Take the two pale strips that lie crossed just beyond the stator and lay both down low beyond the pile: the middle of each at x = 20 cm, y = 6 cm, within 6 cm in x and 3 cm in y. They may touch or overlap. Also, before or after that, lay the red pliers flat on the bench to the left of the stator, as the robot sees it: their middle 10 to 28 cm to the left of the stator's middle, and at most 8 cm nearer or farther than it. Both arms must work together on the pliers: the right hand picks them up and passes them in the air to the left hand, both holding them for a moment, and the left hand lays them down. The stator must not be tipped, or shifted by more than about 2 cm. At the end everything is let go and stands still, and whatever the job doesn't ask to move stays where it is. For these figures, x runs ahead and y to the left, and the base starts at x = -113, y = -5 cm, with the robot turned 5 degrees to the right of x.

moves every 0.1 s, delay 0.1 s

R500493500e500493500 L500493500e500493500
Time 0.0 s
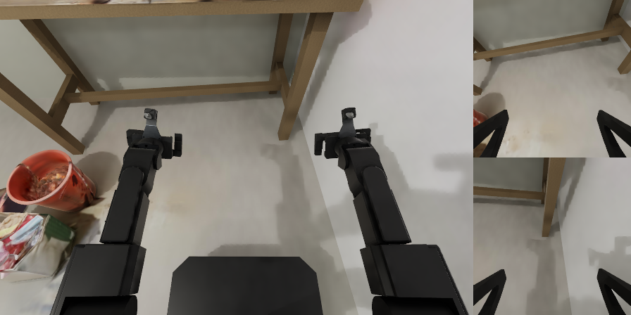C560 R575633350508555583599485501099e582606233 L441634351493555583599515499099e434607234

R501485501e501486500 L500488499e500486499
R501479500e501479500 L500481499e500479499
R501473500e501474500 L500476499e500474499
R501469500e501469500 L500471499e500470500
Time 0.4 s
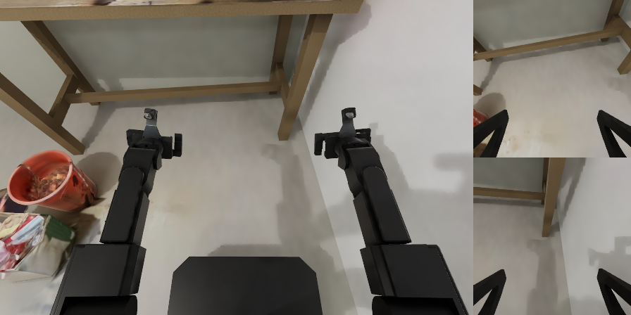C560 R575633350508555583599485501099e582607233 L441634351493555583599515499099e434607234

R501465501e501465500 L500467500e500466500
R500461501e501462501 L500462500e500462500
R500458501e500458500 L502458501e501458500
R499458501e500454500 L501458501e501454500
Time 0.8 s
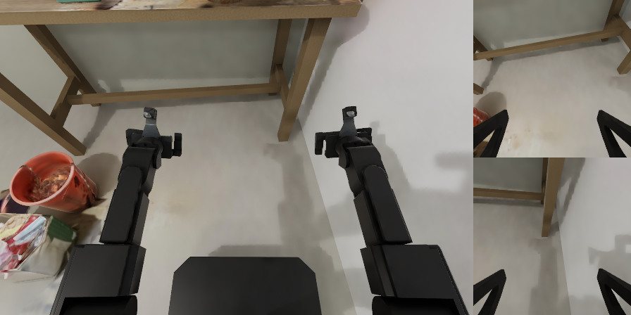C560 R575632350508556582599485500099e582606233 L441632351493556582599515499099e434607234

R500458502e499450500 L500458501e501450500
R500458502e498446500 L498458501e501446499
R500458501e497443499 L499458501e503443499
R500457501e496439499 L500458501e504439499
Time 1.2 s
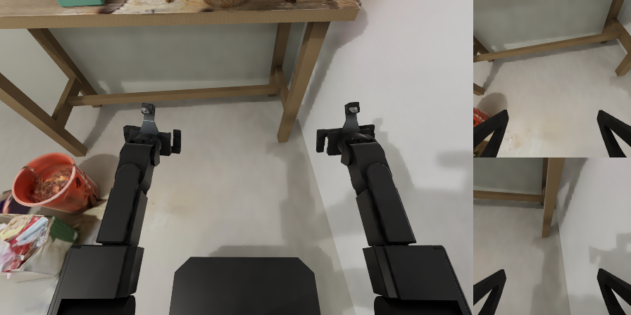C560 R575628350508557582599485500099e583606233 L442629351493556582599514499099e433607234

R500457502e495435499 L500457502e505435499
R500465502e494439499 L499464502e506439499
R500471503e493442499 L499470502e508442499
R500469502e492438499 L499468502e508438499
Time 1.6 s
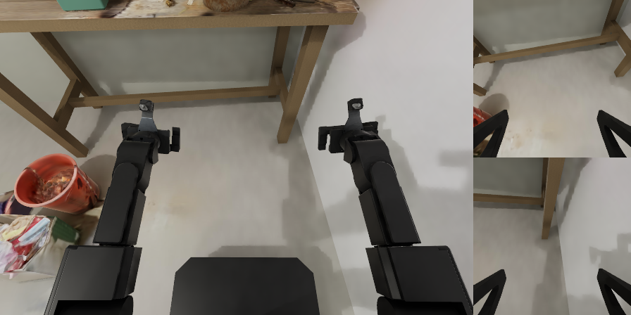C560 R575625350508556583599485500099e584606233 L442626351493556583599514499099e432606234

R500472501e492441499 L499472501e508441499
R500468502e492437499 L499468502e508437499
R500472501e492440499 L499471501e508440499
R500467502e492436499 L499467502e508436499
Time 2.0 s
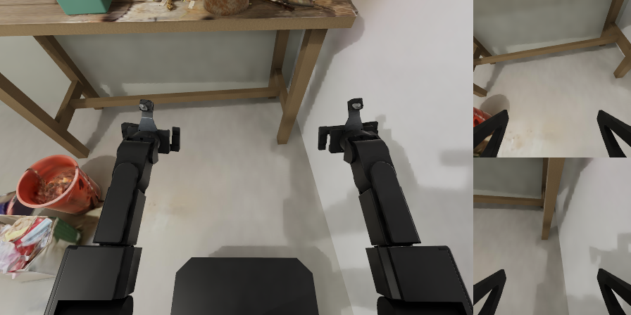C560 R575625350508556583599485500099e584606233 L442626351493556583599514499099e432606234

R500471501e492439499 L499470501e508439499
R500473502e492442499 L499472502e508442499
R500469502e492438499 L499469502e508438499
R500472501e492442499 L499472501e508441499
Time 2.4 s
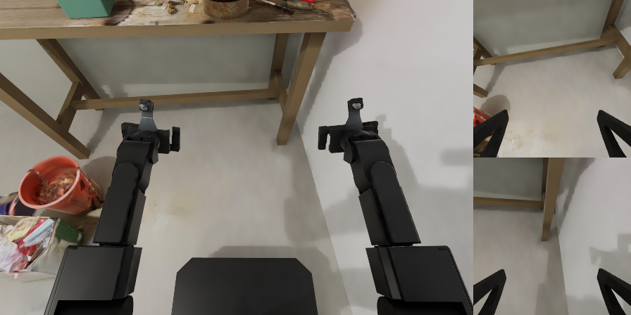C560 R575625350508555583599485500099e584606234 L442626351493556583599514499099e432606234

R500468502e492437499 L499468501e508437499
R500472501e492440499 L499471501e508440499
R500470502e492439499 L499469502e508439499
R500474501e492443499 L499473502e508442499
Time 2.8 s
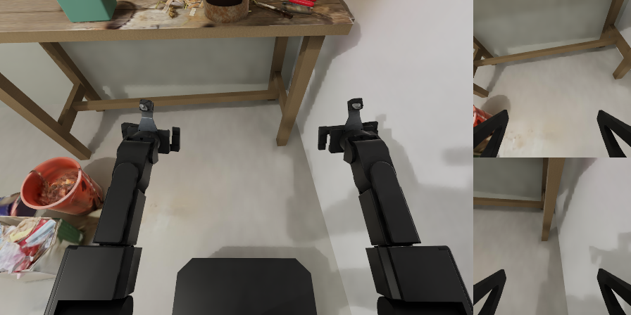C560 R575625350508556583599485500099e584606234 L442626351493556583599514499099e432606234

R500477502e492445499 L499475502e508445499
R500479501e492448499 L499479501e508448499
R501483500e492451499 L499482500e508451499
R501483500e493454499 L499485500e508454499
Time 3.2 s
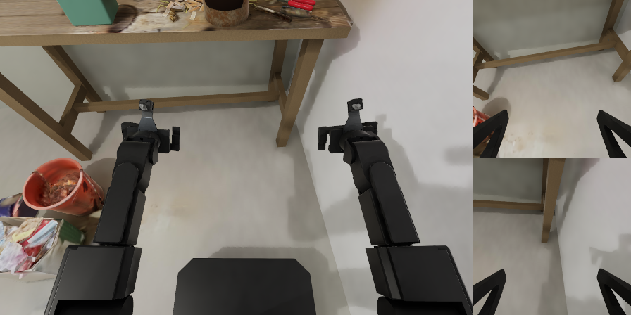C560 R575626350508555583599485500099e584606234 L442626351493554584599514499099e432606234

R501484500e493457499 L499486499e507457499
R500483500e493460499 L499485500e507460499
R500484500e493463499 L499484500e507463499
R499483500e494466499 L500484500e507466499
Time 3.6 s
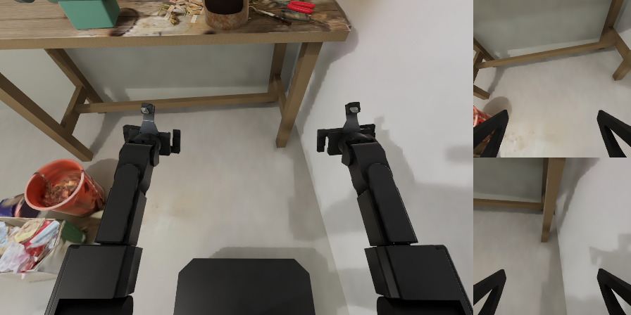C560 R575629350508555583599485501099e583606234 L441629351493555583599515499099e432607234

R500484499e495469499 L502484500e506469499
R501483500e496471499 L501484499e504471499
R502483500e497474500 L500483499e503474499
R502484500e498477500 L499483500e502476500
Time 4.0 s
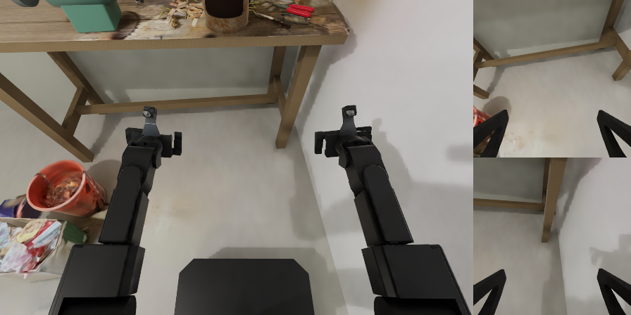C560 R575632350508555583599485501099e582606234 L441632351493555583599515499099e433607234

R501484500e499479499 L500484500e501479500
R500484500e499482500 L501485500e501482500
R500486500e499485500 L501487500e501485500
R500489500e499488500 L501490500e501488500
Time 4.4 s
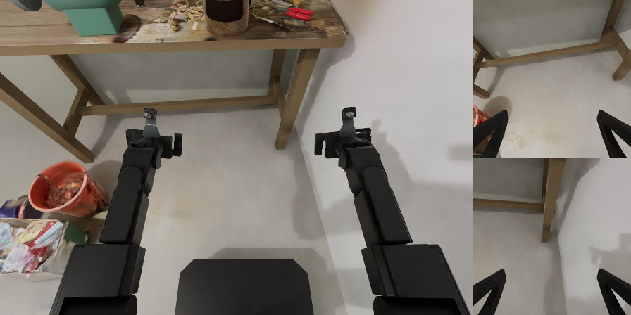C560 R575633350508556583599485501099e582606233 L441633351493555583599515499099e434607234

R500492501 L500493500e501491500
R500495501 L500496500
R500498500
hold
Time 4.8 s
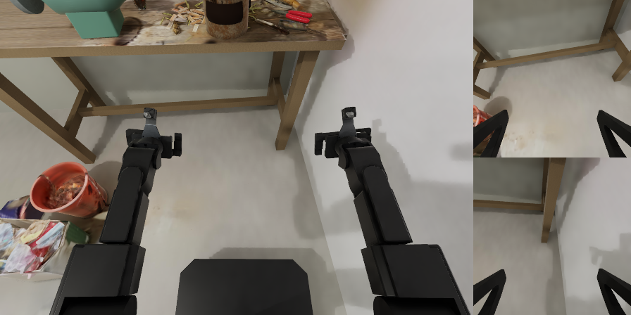C560 R575633350508555583599485501099e582606234 L441633351493555583599515499099e434607234

hold
R499498501
R500498501
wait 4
R497497503e500499502
R490490510501499502500e502498509
R479480519503496505500e504496519
R466466531505494508500e506493532
R459457537505493508500e508489542
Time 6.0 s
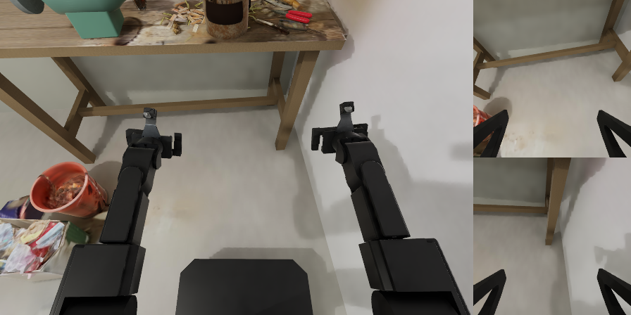C560 R570629354504554584600490502099e582606238 L441633351493555583599515499099e434607234

R452450539505490508500e511485548
R447445538504488508500e512479553
R442442534503487508500e513473557
R439441528501486507500e513467560
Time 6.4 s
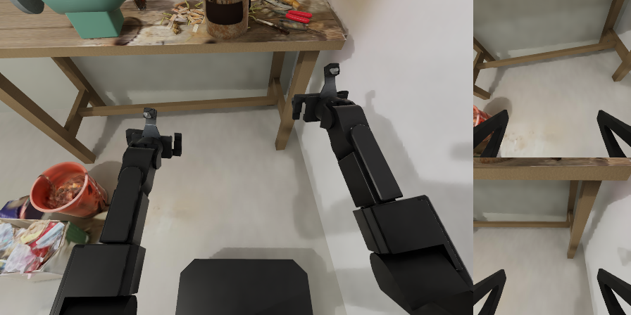C560 R550611369485550585599505514099e585599257 L441633351493555583599515499099e434607234

R438442520499484505500e513460560
R440445513497484503500e512453559
R446451505494484499500e512446557
R453460497491484496500e512440553
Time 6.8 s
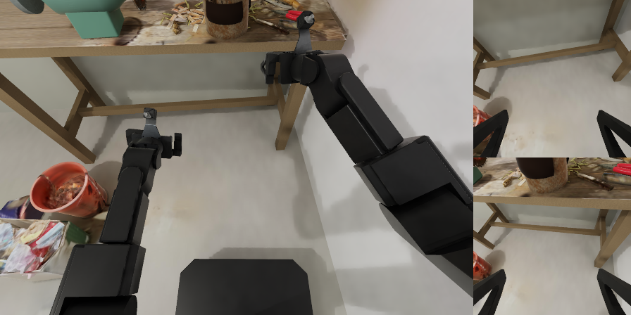C560 R525589377463552577593517533099e589584281 L441633351493555583599515499099e434607234

R464468492489487494500e512436547
R477477488487489490500e511432541
R490485485486491487500e510430534
R504490484485495486500e510429527
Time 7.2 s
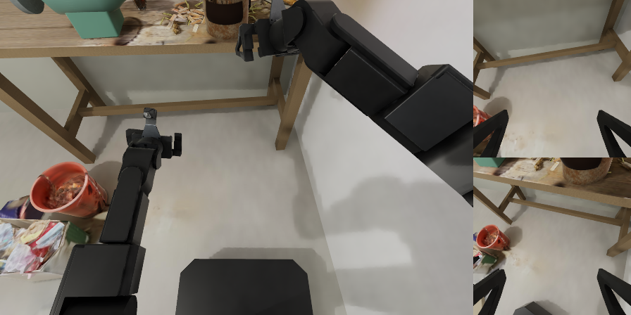C560 R511578373455569557587519546099e592558300 L441633351493555583599515499099e434607234

R517494484484499484500e510430519
R528495484483502483500e508431513
R535494484484504484500e508434507
R542494485485507484500e508438502
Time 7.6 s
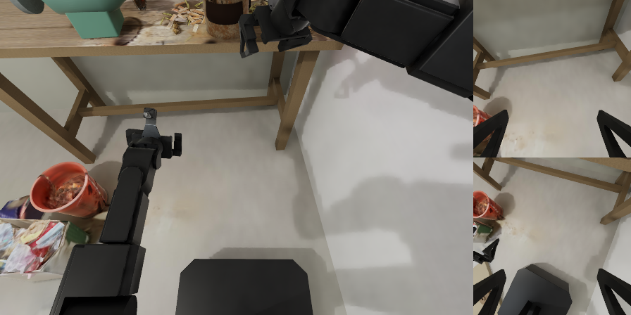C560 R516575366470588536590514542099e595531308 L441633351493555583599515499099e434607234

R546493485485509485500e508444497
R545492485486510487500e507450494
R543491485488511489500e507457492
R540491486490510491500e507464491
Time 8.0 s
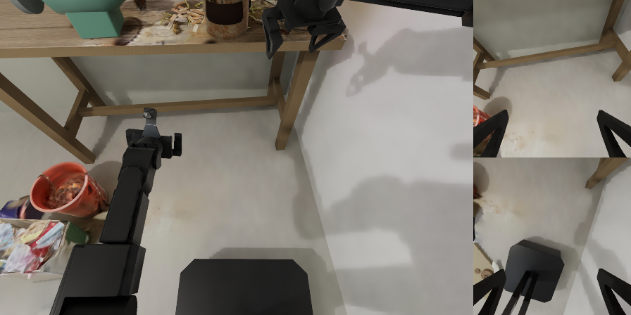C560 R532571359490598518596504528099e596510308 L441633351493555583599515499099e434607234

R533492487491508493500e506471492
R526494490494507495500e504479493
R516497493496505497500e503487495
R510500495497502498500e502494497
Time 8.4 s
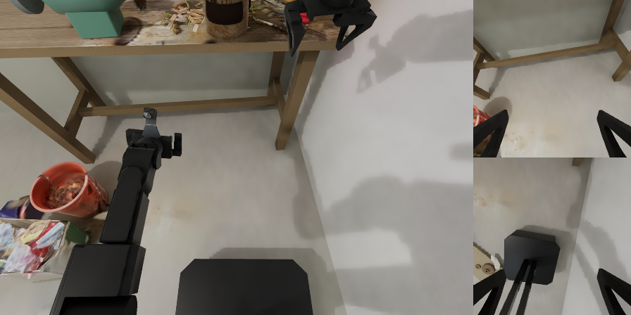C560 R542568356500600509598499517099e598500305 L441633351493555583599515499099e434607234

R506502496
R505502497
R505501498
R505501498
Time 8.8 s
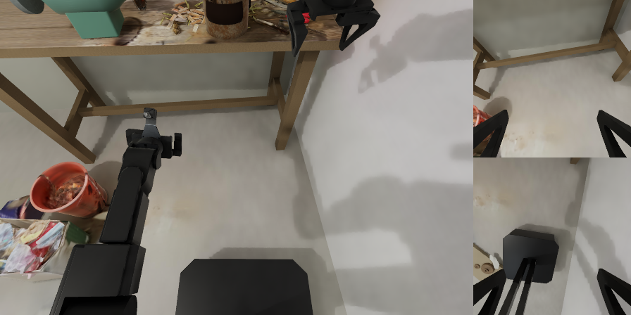C560 R543568355501600507599498517099e598499305 L441633351493555583599515499099e434607234

R504500499
R503499499
hold
hold
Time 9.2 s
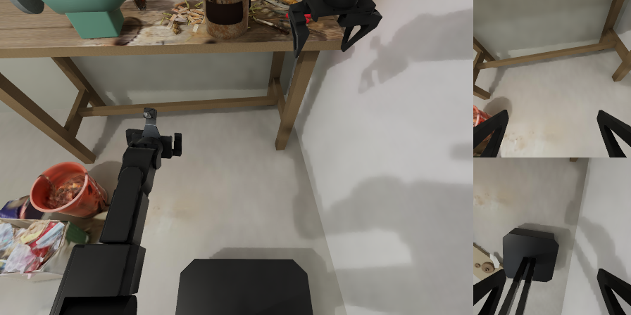C560 R543568355501600506599498516099e598499305 L441633351493555583599515499099e434607234

L502492495500503499460
L503484490501505499460
L502463479503510498462
L500446471505516498482
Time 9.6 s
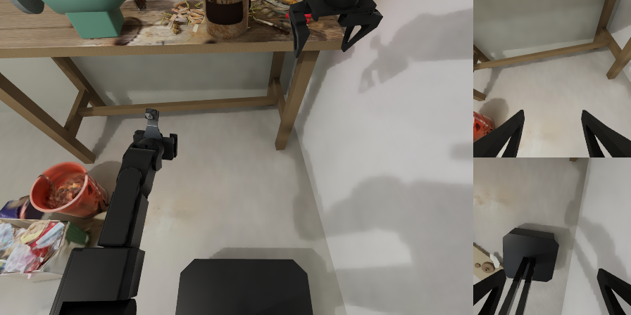C560 R544568355501600506599498516099e598499305 L445631348500557582599511492056e432606232

L493434470508517500500
L496434470507516500500
L502436470507517499500
L505437468507518498500
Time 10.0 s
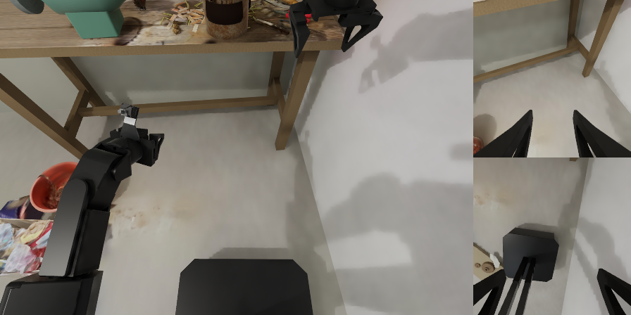C560 R544568355501600506599498516099e598499305 L446611336524552582595505469045e418601222

L501440467506518500500
L503440467506518500500
L504442467506518500500
L506443467506519500500
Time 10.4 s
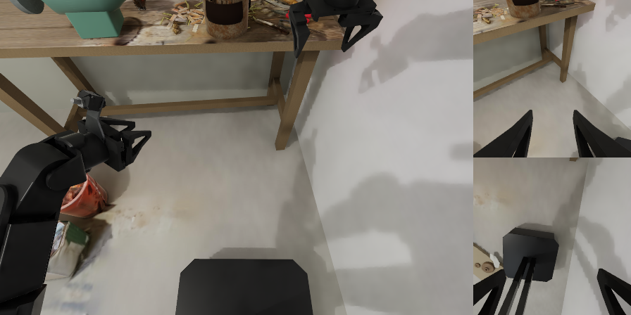C560 R544568355501600506599498516099e598499305 L449590323548545575584501445045e404592217

L505445466505519501500
L505446466505518500500
L507447465505518500500
L508449465505519500500
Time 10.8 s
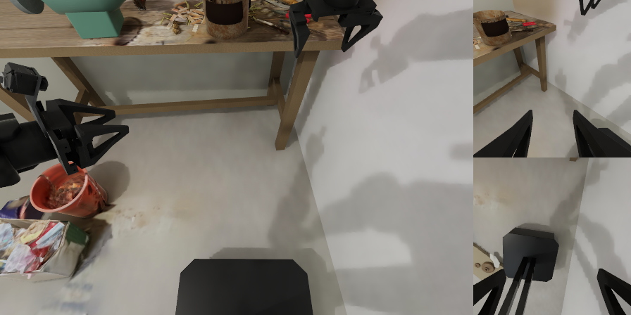C560 R544568355501600506599498516099e598499305 L451568310569537562567500426045e389579215

L508449465505519501500
L507450465504518501500
L508459469504515501500
L507468475504512502500
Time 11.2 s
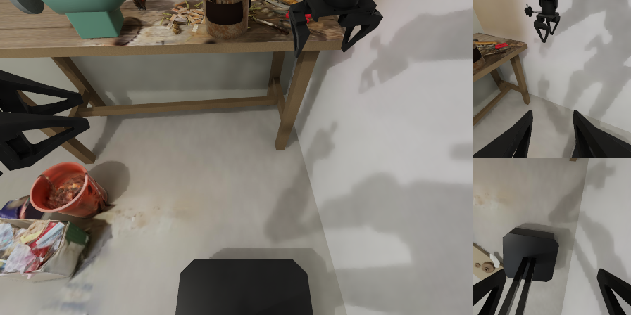C560 R544568355501600506599498516099e598499305 L453548298584530545546501411045e379565215

L507479481502509501500
L505488487501506503500
L505494491500504502500
L505498494501502502500
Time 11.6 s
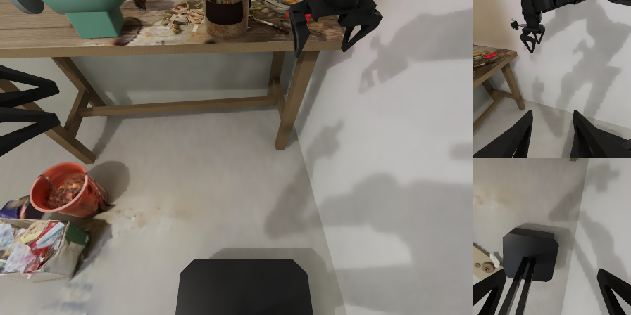C560 R544568355501600506599498516099e598499305 L454540293588529537538503408045e375558216

L505499494
L505498493
L505498494
L505499494
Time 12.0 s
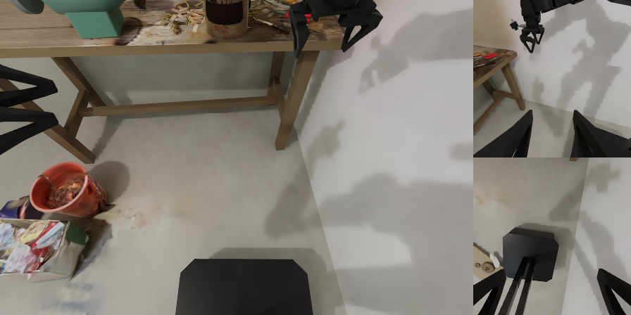C560 R544568355501600506599498516099e598499305 L454540292588529537538504408045e375557216

L504500495
L502500498
hold
hold
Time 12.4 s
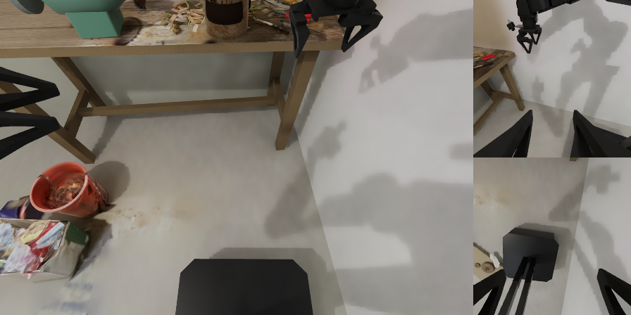C560 R544568355501600506599498516099e598499305 L455540291589529536537504407045e375557216

hold
B505501501
B510501501
B515502502
B518503502
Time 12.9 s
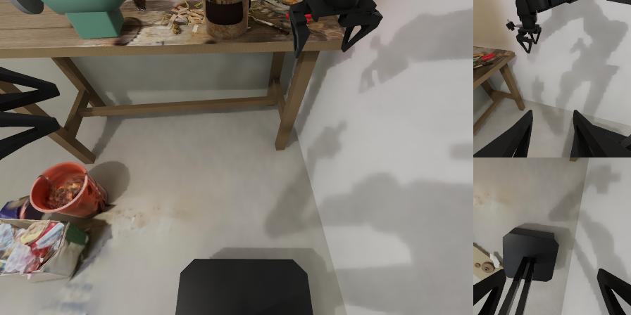C560 R544568355501600506599498516099e598499305 L455540291588529536536505407045e375557216

B520504503
B520504503
B520505503
B520505503
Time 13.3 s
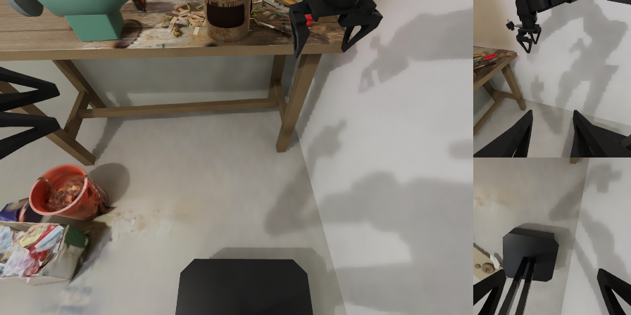C560 R544568355501600506599498516099e598499305 L455540291588530536536505407045e375557216

B520505503
B520505503
B519504503
B519504503
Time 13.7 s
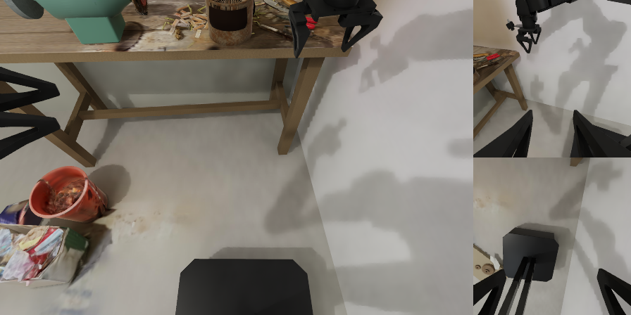C560 R544568355501600506599498516099e598499305 L455540291588530536536505407045e375557216

B519504504
B520505504
B520505503
B520505503
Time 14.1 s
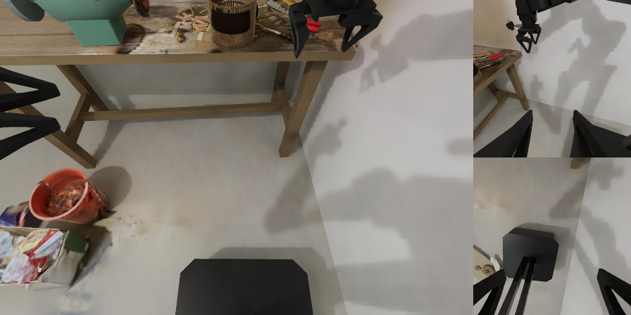C560 R544568355501600506599498516099e598499305 L455540291588530536536505407045e375557216

B520505503
B520505503
B520505503
B520504503
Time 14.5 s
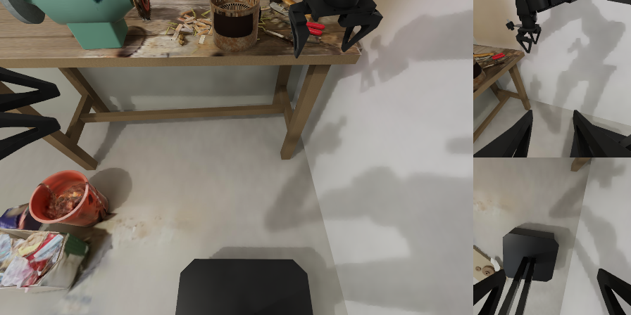C560 R544568355501600506599498516099e598499305 L455540291588530536536505407045e375557216

B519504503
B519504504
B519505503
B520505503
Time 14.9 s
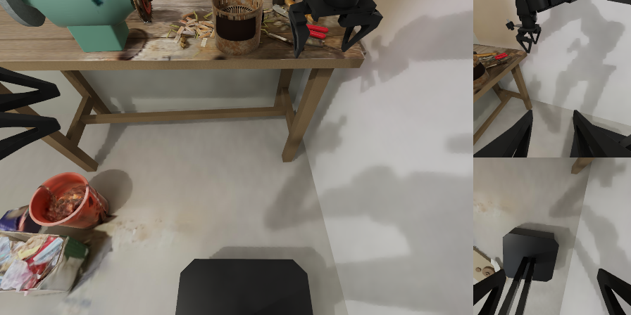C560 R544568355501600506599498516099e598499305 L455540291588530536536504407045e375557216

B520505503
B520505503
B520504504
B520504504
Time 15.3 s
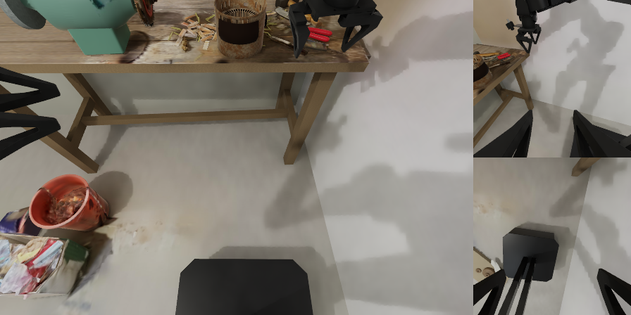C560 R544568355501600506599498516099e598499305 L455540291588530536536504407045e375557216

B520504503
B520505503
B520505503
B520505503
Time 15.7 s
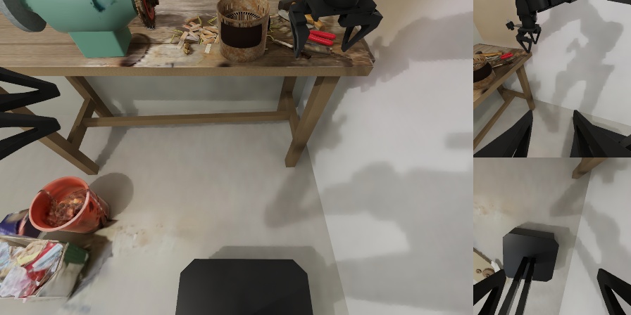C560 R544568355501600506599498516099e598499305 L455540291588530536536504407045e375557216

B520505503
B519505503
B519505503
B519505503
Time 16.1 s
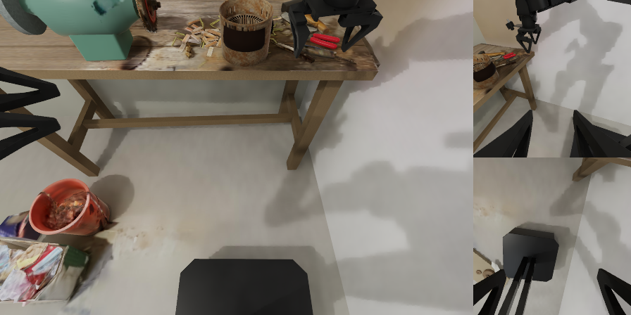C560 R544568355501600506599498516099e598499305 L455540291588530536536504407045e375557216

B520504504
B520504504
B520504503
B520505503
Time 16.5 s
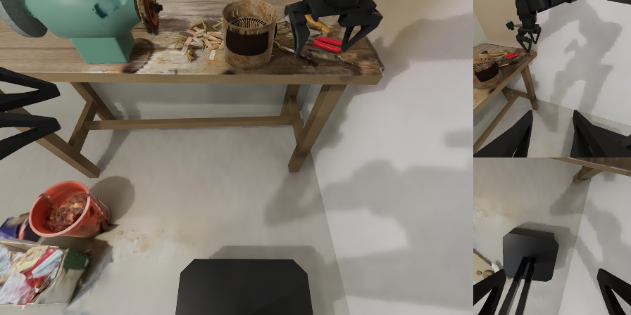C560 R544568355501600506599498516099e598499305 L455540291588530536536504407045e374557216

B520505503
B520505503
B520505503
B520504503
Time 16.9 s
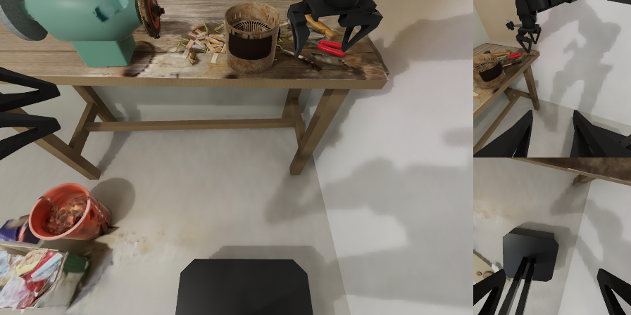C560 R544568355501600506599498516099e598499305 L455540291588530536536504407045e375557216

B520504503
B520504504
B520505504
B520505503
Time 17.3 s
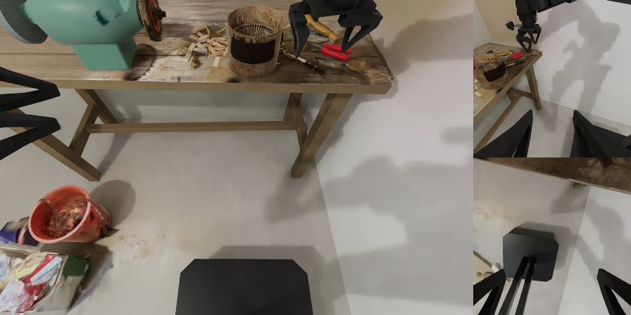C560 R544568355501600506599498516099e598499305 L455540291588530536536504407045e374557216

B520505503
B520505503
B519505503
B519505503
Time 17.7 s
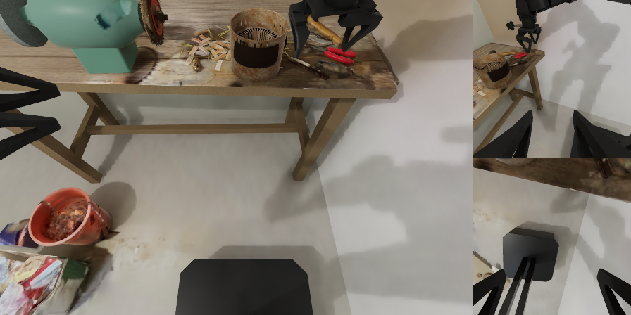C560 R544568355501600506599498516099e598499305 L455540291588530536536504407045e375557216

B519504503
B520504503
B520504504
B520504503
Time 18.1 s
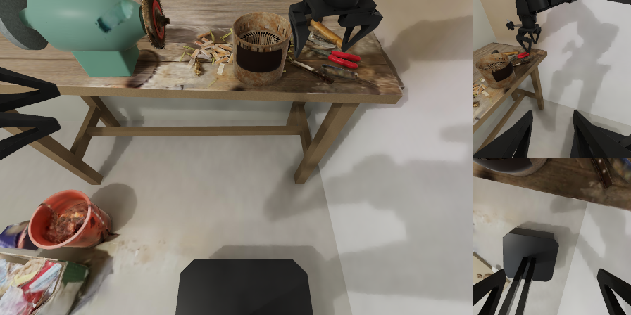C560 R544568355501600506599498516099e598499305 L455540291588530536536504407045e374557216

B520505503
B520505503
B520505503
B520505503
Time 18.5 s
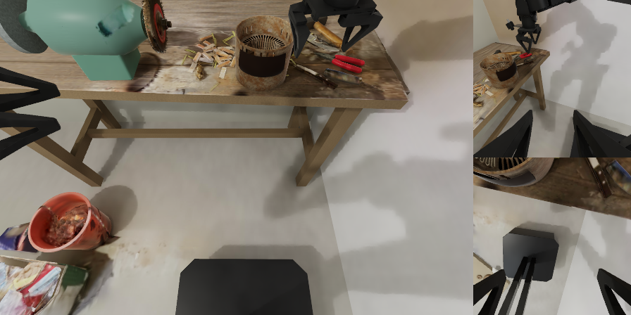C560 R544568355501600506599498516099e598499305 L455540291588530536536504407045e375557216

B520505503
B520505504
B520504503
B520504503
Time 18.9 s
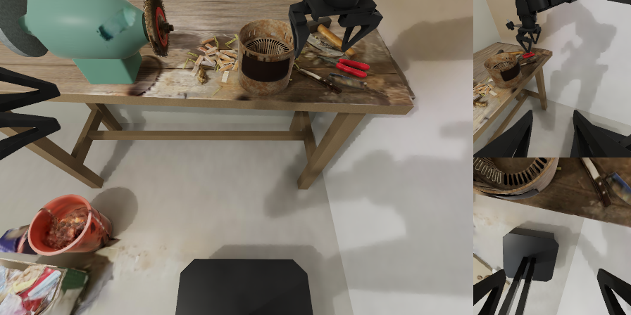C560 R544568355501600506599498516099e598499305 L455540291588530536536504407045e375557216

B520504503
B520504504
B520505504
B520505503
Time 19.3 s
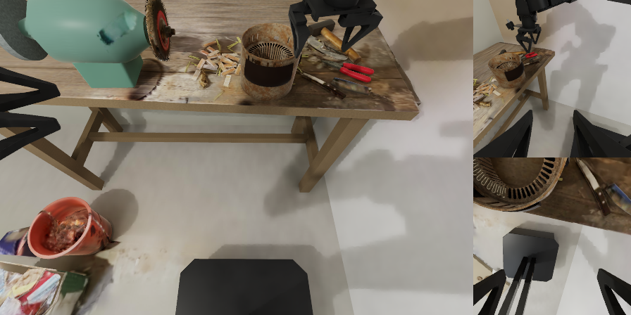C560 R544568355501600506599498516099e598499305 L455540291588530536536504407045e375557216

B519505503
B519505503
B519505503
B520504503
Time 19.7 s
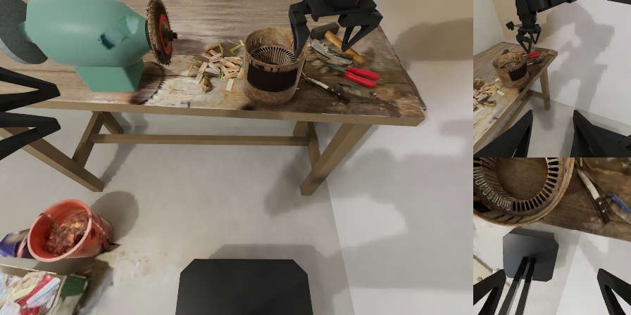C560 R544568355501600506599498516099e598499305 L455540291588530536536504407045e375557216

B520504503
B520504503
B520505503
B520505504
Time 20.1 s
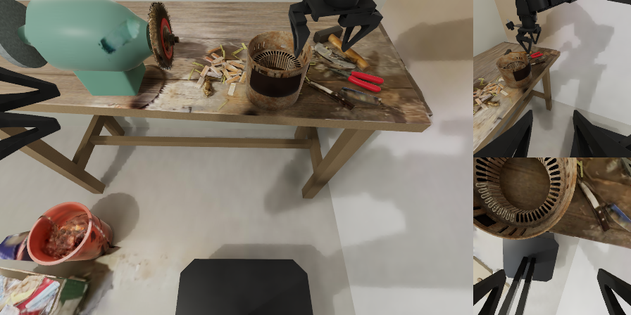C560 R544568355501600506599498516099e598499305 L455540291588530536536504407045e374557216

B520505503
B520505503
B520504503
B520504504
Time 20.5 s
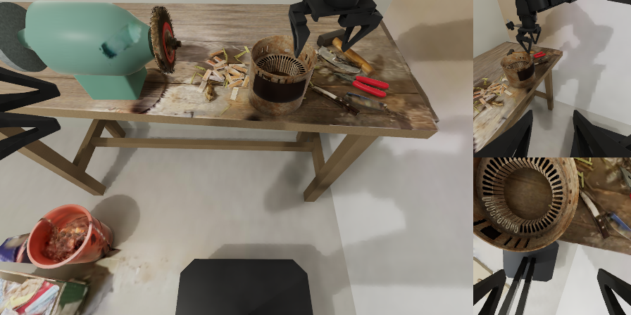C560 R544568355501600506599498516099e598499305 L455540291588530536536504407045e375557216

B520504503
B520505503
B520505503
B520505503
